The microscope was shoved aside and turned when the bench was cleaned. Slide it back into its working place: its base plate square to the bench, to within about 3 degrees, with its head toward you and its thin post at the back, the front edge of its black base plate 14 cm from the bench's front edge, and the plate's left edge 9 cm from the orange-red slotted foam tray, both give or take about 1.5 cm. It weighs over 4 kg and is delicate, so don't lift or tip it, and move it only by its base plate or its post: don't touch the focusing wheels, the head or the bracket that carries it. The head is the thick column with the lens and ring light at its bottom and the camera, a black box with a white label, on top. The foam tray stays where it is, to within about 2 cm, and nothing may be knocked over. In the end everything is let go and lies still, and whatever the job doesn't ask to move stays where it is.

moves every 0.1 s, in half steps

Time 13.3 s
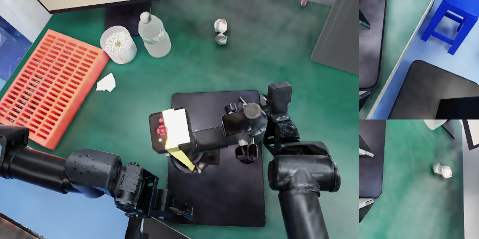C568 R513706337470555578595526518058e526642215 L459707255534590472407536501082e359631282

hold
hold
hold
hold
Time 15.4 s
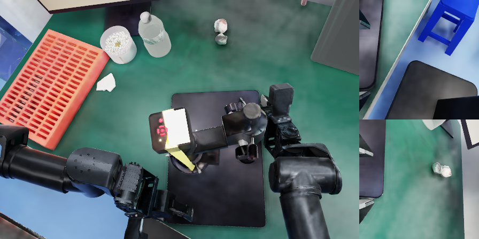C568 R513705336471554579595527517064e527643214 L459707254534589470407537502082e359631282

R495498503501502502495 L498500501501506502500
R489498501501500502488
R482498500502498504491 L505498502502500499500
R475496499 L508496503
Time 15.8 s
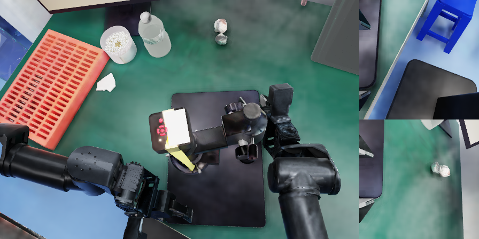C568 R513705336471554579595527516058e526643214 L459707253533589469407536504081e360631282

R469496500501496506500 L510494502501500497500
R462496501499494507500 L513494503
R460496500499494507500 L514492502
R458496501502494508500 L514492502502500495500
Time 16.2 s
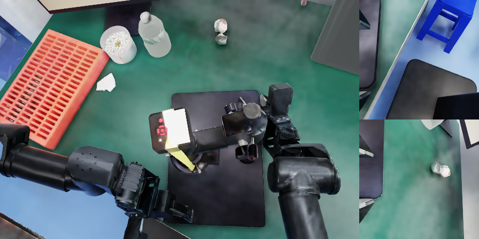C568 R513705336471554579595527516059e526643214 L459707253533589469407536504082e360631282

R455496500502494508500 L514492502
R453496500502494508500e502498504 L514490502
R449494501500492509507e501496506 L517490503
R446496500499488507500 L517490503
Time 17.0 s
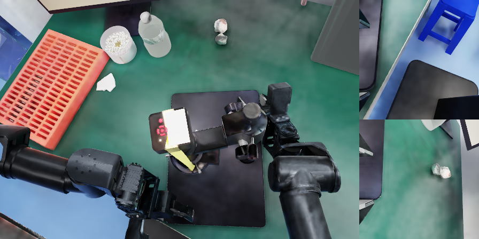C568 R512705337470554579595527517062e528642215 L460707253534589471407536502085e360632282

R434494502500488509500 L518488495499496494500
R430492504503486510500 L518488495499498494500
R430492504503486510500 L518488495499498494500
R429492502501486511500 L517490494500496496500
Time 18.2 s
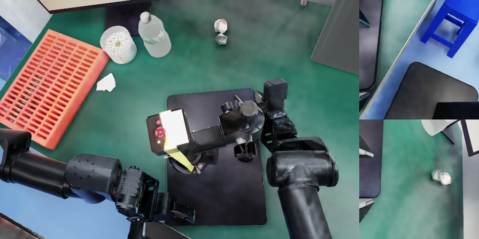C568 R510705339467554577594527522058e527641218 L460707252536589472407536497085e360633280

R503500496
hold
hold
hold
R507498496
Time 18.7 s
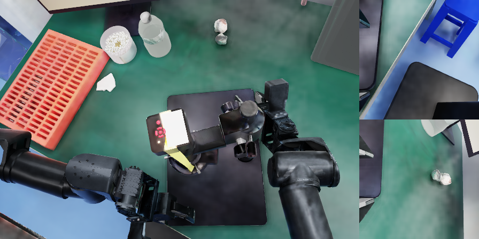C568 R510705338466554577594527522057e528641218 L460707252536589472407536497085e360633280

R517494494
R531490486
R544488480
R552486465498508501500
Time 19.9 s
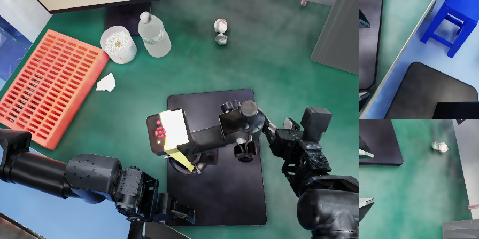C568 R528699316483560578593535494057e536641193 L460707252536589472407536497085e360633280

R519500441491518505514
R517496433489524505500
R516500443493520504496e479508446
R510502441492520506493e472508445
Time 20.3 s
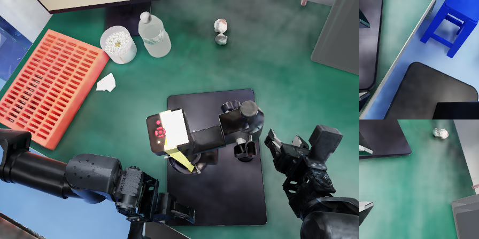C568 R531698304492564577590538478064e534641182 L460707252536589472407536497085e360633280

R510500432490526507495
R506500441491520505500
R503502440492518506500
R503500431492524506500
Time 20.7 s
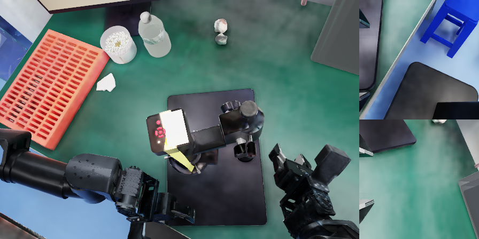C568 R533697292501568573583540462061e529641171 L460707252536589472407536497085e360633280

R503502440493520504500
R496506439492520506508
R498502431490526507508
R494504440492520506505
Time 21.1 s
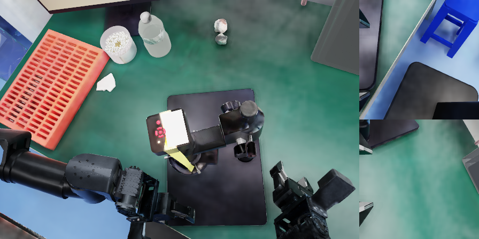C568 R532698280509572568575540447068e523640161 L460707252536589472407536497085e360633280

R492506441492520506505
R492506432490524507500
R488508441492520506500
R483510441492520506500e442494462
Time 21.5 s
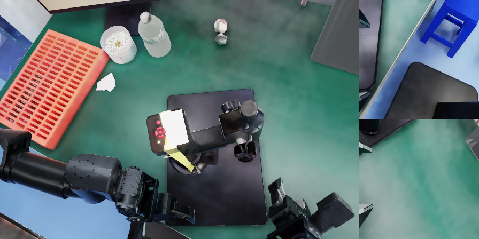C568 R531699268515577563564540435072e515638153 L460707252536589472407536497085e360633280

R480510434490524507500e432490459
R482510444492520506500
R475514447491522505508
R466516443488530506508
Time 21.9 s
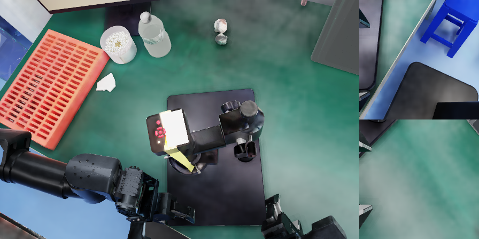C568 R526701257522581554551538423076e504637147 L460707252536589472407536497085e360633280

R467512461493520508505
R466516477492518506500e474496493
R463520481489528505500e470502502
R450524494488530511500
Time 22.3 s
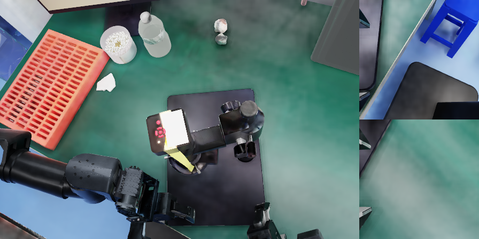C568 R519705252527586544534534412079e495637146 L460707252536589472407536497085e360633280

R455524509488530511500
R474514524491530509500e472530546 L500502500500502500500
R482510527489532510500e490530550 L497506499501506502500
R492506524492524506500 L500504500
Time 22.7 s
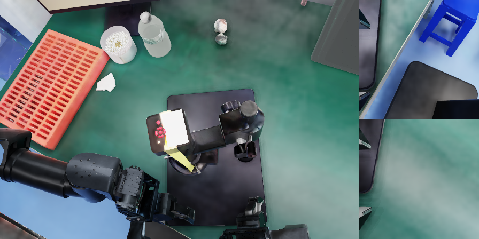C568 R514708255529591530512528405079e489642154 L460707252535589471407536499083e360633280

R494502523496518506500
R499500516496510502500e520514521
R500498518e542510512 L505498502
R504496516502498499500 L510496502501500497500
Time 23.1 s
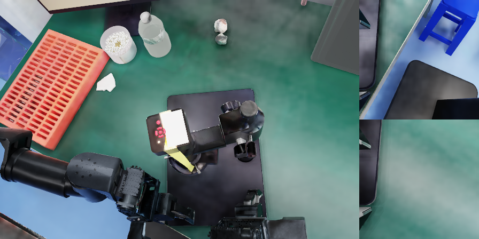C568 R513708258529592527505526404079e491645159 L460707252534589471406535500083e360633281

R503494514 L514494502
R503492514504500500500e536502504 L519490502499500494500
R503490519506500499500e542502503 L523488502501500493500
R507488523505496497500 L529488503501496493500
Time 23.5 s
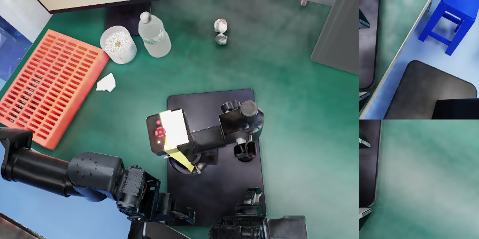C568 R513708259529592527505527404082e497645159 L460707252534589471407535499085e361633281

R512488528506494499500 L536486504501494493500
R518486531508494498500 L541486506503494492500
R523486531508494498507e543504514 L544486507503494492500
R521488532506492499500e548502516 L542486508501492493500
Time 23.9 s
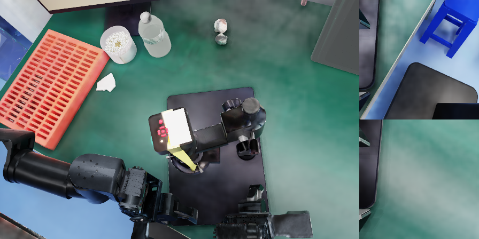C568 R515708261527592528508527404084e501645160 L462707252535589471407536497083e361634280

R500500500500500500500 L500500500500500500500
R500500500500500500500 L500500500500500500500
L494504501
L491504500
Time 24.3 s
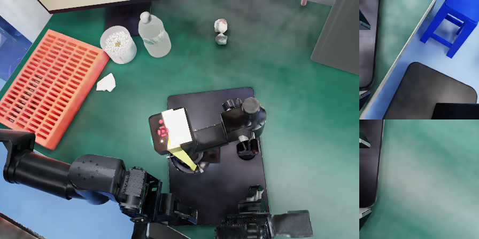C568 R515708260526592528509526404082e503645160 L462707252535589472407535496081e361634280

R502498504 L491502500
R502498504 L494502501
R502498504 L496504500
L496504502
R504496507501502497500 L498502501
R505494511502504495500 L503502501502502499500
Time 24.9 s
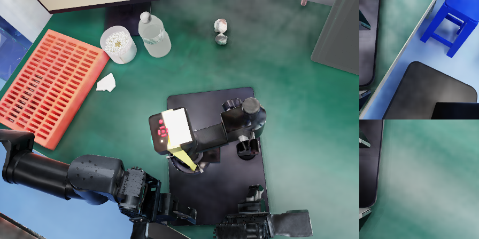C568 R515708260527592527509526404082e503645160 L461707252535589472406535496081e361634280

R506490515504504495500 L507498501
R505488518506502499500 L509496500501502497500
R505486522509500500500e517502507 L509494500
R506484524509500500500e520502508 L512492501500500496500
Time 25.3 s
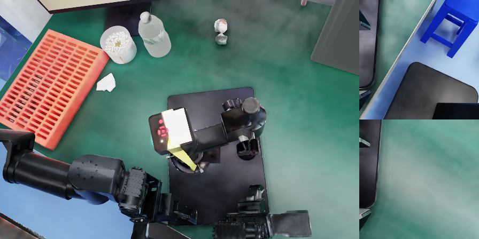C568 R515708261528592527507526404083e503646161 L462707252535589472407536497081e361634280

R506482526508498498500 L516492501
R508482529508498498500 L519492502502498495500
R510482529510498497500 L519492502
R510482529510498497500 L519492502
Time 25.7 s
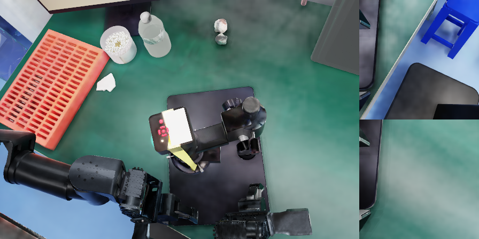C568 R515709261528592527509525404085e505646162 L463707252536589473407536497083e362634280

R511482530510498497500 L521492501500498496500
R514482531509498500500e520502512 L521490502
R515482530509498500500e522502511 L521490502
R514480531510496497500 L521490502500496496500
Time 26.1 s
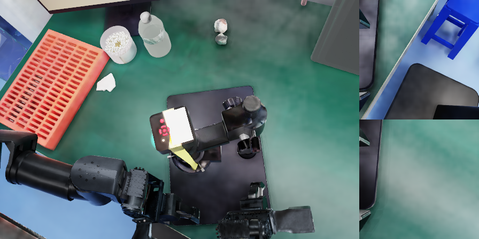C568 R516709262527592527510525404085e507646162 L464707252536589473407536495084e362634280

R500500500500500500500 L500500500500500500500
R500500500500500500500 L500500500500500500500
R494498496
R495498498
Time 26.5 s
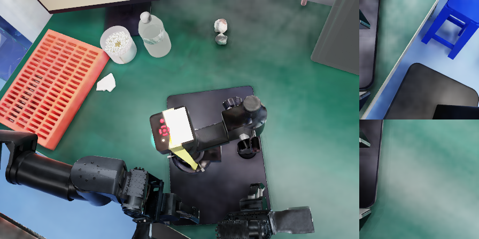C568 R516709262527592527510525404082e507646162 L463707252535589473407535495083e362635280

R495498498
R496498502
R496498502
R496498502
R498492501502502499500 L502496499
R499486498502504499500 L500492500499502498500
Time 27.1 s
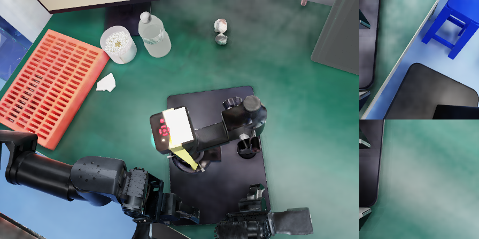C568 R515708261527592528510526404081e507645161 L463707252535589473407535495082e362635280

R501488502 L504490500
R501492506502500499500 L508492503
R503492510504500498500 L513490503502500495500
R503490514 L517488503502500495500
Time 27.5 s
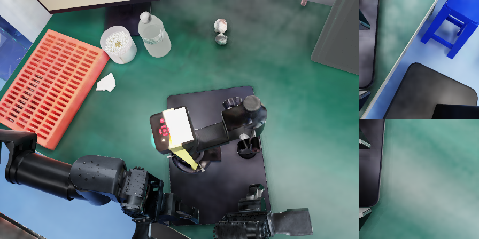C568 R515707261528592528509526404081e506645161 L463707252535589472407535496082e362634280

R502490517506500499500 L520486503501500493500
R504486521508500498500 L522484504501500493500
R506486524509498500500 L527484504503498492500
R506486526509498500500 L530484505503498492500
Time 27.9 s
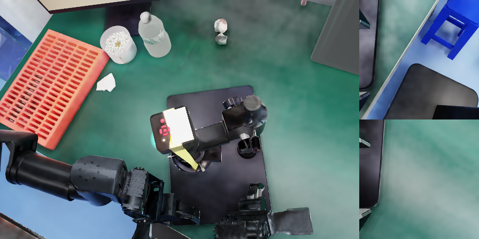C568 R515707262528592528510526404083e506645162 L464707252536589472407536495083e362635280

R509486527506496499500 L531484504501498493500
R512486528506496499500 L532484506501496493500
R512486528507496501500 L532484506501496493500
R500500500500500500500 L500500500500500500500
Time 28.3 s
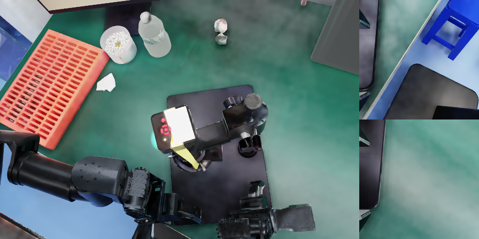C568 R516707263526592528512526404085e508646162 L465706252535590473407535494084e363635279

R500500500500500500500 L500500500500500500500
hold
R502498504
R502498504
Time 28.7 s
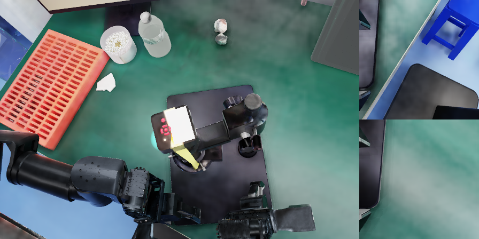C568 R516707263526592528511526404084e508646162 L464706252535590473407535494082e363635280

R502498504
R504496507504500498500 L503500501
R505496511503502496500 L505498502501500497500
R505494513505502497500 L510496502
R505490518506502499500 L514492502500500496500
R504488521508500498500 L517490503501500493500
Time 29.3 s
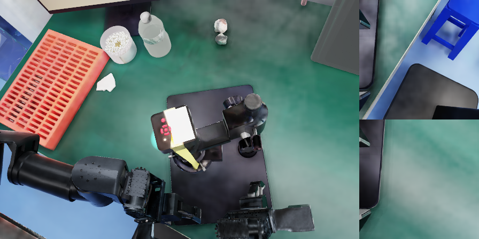C568 R516707263528592528511525404084e508646163 L465707252535589473407535494083e363635279

R505486522509500500500 L518488504501500493500
R518486536509494500500 L535488507501496493500
R529486548509490500500 L550486510501490493500
R547484561510486497500 L568486515503484492500
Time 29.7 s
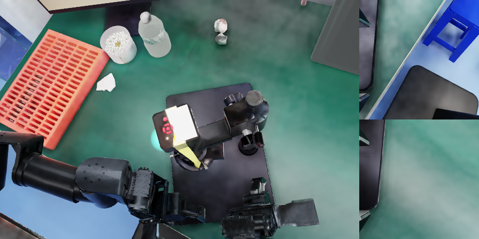C568 R517708265525592529514526404085e510646164 L467707252536590473407535491086e365636279

R500500500500500500490 L500500500500500500500
R500500500 L500500500
L506498499
hold
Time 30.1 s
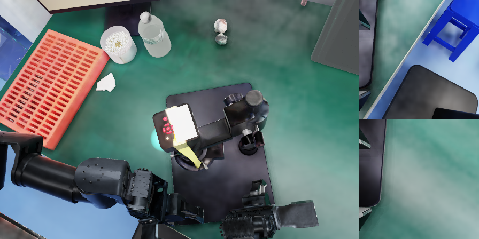C568 R517708264526593528514525404080e510646164 L467707252536590473407535491081e365636279

R500498504
R500498504
R505502504502502499500 L498502501500500504514
R507506505503504496514 L498508501501500511500
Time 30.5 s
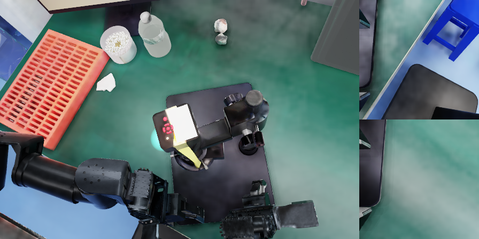C568 R517708264526592528514526404082e510646164 L467707252534590474406533491088e365636279

R506502508 L501506502501500506496
R502498508502500499496 L504502500500500500489
R504496507502500499489 L504498503500502500491
R502496508504500498490 L505496502
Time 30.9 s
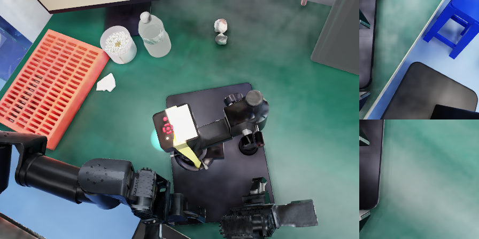C568 R518708265527592529513526404087e509646164 L467708252532591473405531492083e367637279

R503492514506500499494 L508494503501500497500
R502490517507500501494 L511492503
R504490521507498501494 L515492503
R506488521507498501504 L518490504
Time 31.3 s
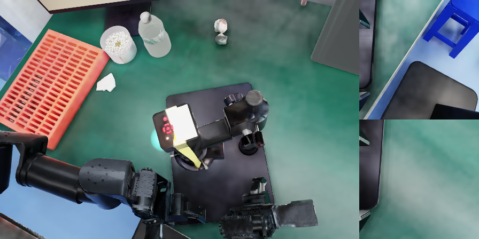C568 R518708265527592529513526404087e509646164 L467708252532591473405530492084e367637279

R508488525508498498500 L521490505502498495500
R512488528508496498500 L523488506502496495500
R515486528508496498490 L525488505501496493500
R517486529508498498490 L528488506501496493506
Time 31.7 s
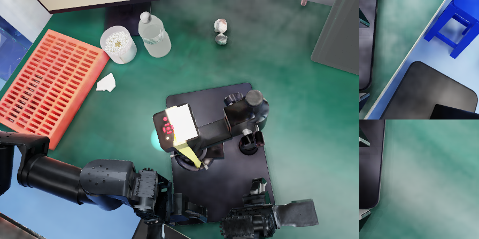C568 R518708265526592528515525404084e510646164 L468708252531591474405530490086e368638279

R500500500500500500500 L500500500500500500500
R500500500 L500500500
R501504506
L503498501
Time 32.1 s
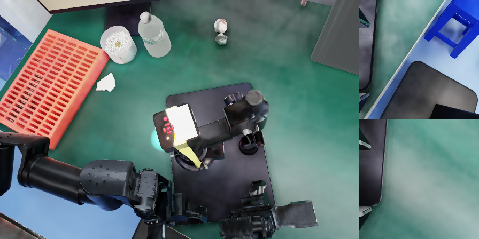C568 R517708264526592528514525404079e510646164 L468708252531591474405530490086e368638279

L503498501
L503498501
L503498501
R499496507 L501496502
R502494513504502500500 L498496501500504496500
R500490518506500499500 L498496501
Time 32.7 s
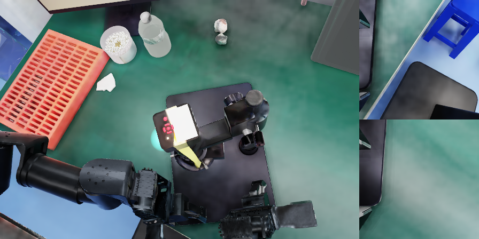C568 R517708264527592528514525404079e509646164 L467708252532591473405531491084e367637279

R498488523507500501500
R498486528509498500500
R499484532512498501514
R498480535512498501500
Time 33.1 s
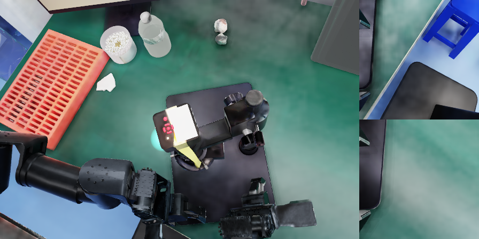C568 R517708266527592530514527405090e509646164 L467708252532591473405531492083e367637279

R498478535512500501494
R498482526507500501486
R498484523507498501486
R499484521509498500488 L504498503
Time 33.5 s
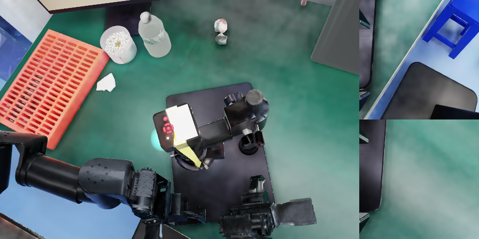C568 R517708266527592529514527405091e509646165 L467707252532591473405531492083e367637279

R500486518509498500490 L508496503
R500486518507498501490 L513494503501498497500
R502486517509498500490 L515492503
R502486517509498500492 L520490503502498495500
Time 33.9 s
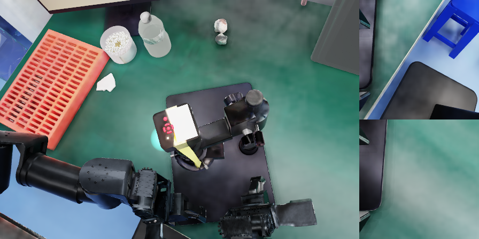C568 R517707265526592530514527405089e509646164 L467708252532591473405531491084e367637279

R503486519507500501492 L522488504501500493500
R503486519506500499492 L524486503503500492500
R504498503499500498495 L525484505503498492500
L525484505502498490500
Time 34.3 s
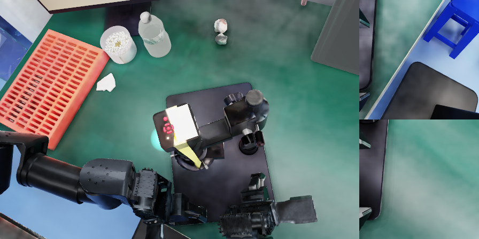C568 R517705269526590534515531406080e509646165 L468708252532591474405531491085e367637279

R503502496 L528482506502498490500
R503502496 L528482506500500491500
R503502496 L526484507501500493500
R503502496 L526484507503498492500
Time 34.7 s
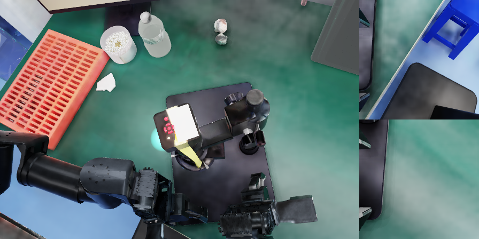C568 R517705269526590534515531406080e509646165 L468707252533591473406532492086e368637279

R503502496 L523484506503498492500
L523484506503498492500
L523484506503498492500
L523484506501498493500
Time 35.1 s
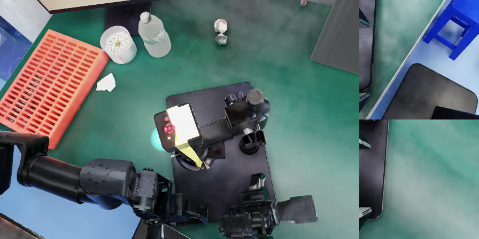C568 R517705269526591533515530406080e509646165 L468707252533591473406532491086e368637279

L522486507501500493500
L522486507501500493500
L522486507503498492500
L522486507503498492500
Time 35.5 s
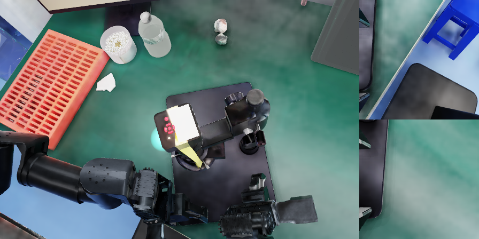C568 R517705268527591533515530406080e510646165 L468707252533591473406532492086e367637279

L522486507501498493500
L522486507501498493500
L522486507501498493500
L522486507503498492500
R500486496 L502492504501498497500
R499474489 L479498499501498502500
R500476491507492496500 L471494497
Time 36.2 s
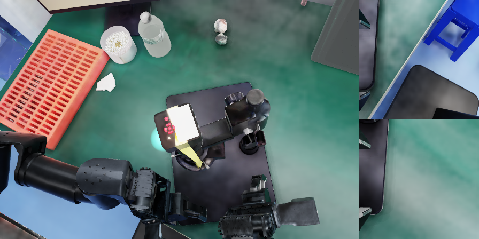C568 R517702267527590534516531406080e511645163 L467706252535590474406533491083e365636279

R499486494509486491500 L464496491
R501488488511482486500 L449492492494492505500
R496484488514476484500 L435486495492482506500
R495482482510478484494 L429488511490478507500
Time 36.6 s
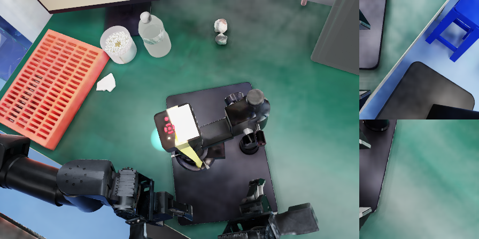C568 R518700266530584544530536412080e514642157 L460703253535590475407532484082e358633278

R493482481509480487494 L430488520488476506500
R491482487510482488495 L437492530490478507500
R493482490509484487500e509480473 L444494535490480507500
R491480496510484488500e507482478 L449496549490478507500
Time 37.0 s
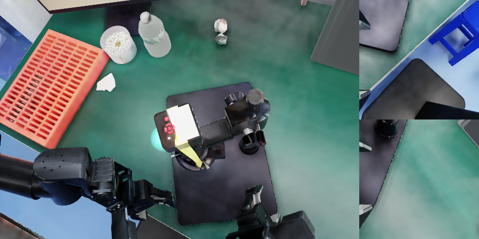C568 R517695263532577555546538420074e518636151 L447699259537589473410527465082e346624277

R490480498508484489500 L451498554492476506500
R493484508510484488495 L458500558492476506500
R489490519512482487495 L462500562490478507500
R492494520510482488500 L466502565492478506500
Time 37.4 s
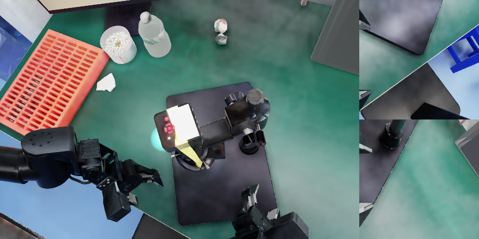C568 R515693265531570564559539429070e521634150 L440698271539588473417521449082e340617278

R494496523510482488500 L472502568492478506500
R495496525509484487500 L475502569490478507500
R494500523509484487500 L478502572492478506500
R495498525510482488500 L481502573492478506500e499500498
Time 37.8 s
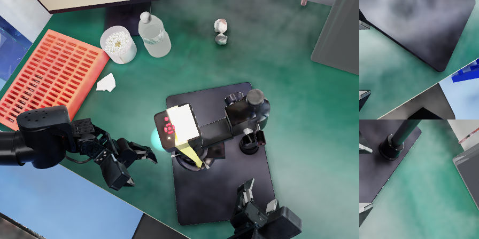C568 R514692270529563572570537439069e523635152 L437697286541588474426515435082e339614280

R498500526510482488500 L485502573489476505500e504506498
R498498526512484487500 L491504565489476505500
R495500525512484487493 L493506566489478505500
R495500525509484487493 L498504571489476505500
